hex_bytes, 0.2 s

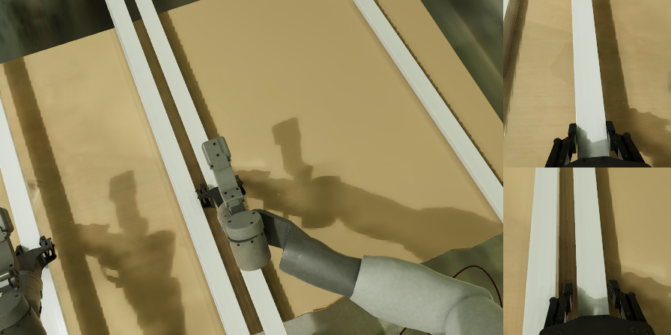R -71 969 384, -26 71 66, 93 0 37, 47. L -409 933 245, -29 71 65, 92 1 40, 36. Camera 1008, 0 92 40, 100 0 0

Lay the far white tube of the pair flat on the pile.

8017F87FE8008008005687F493C800800800800FFF
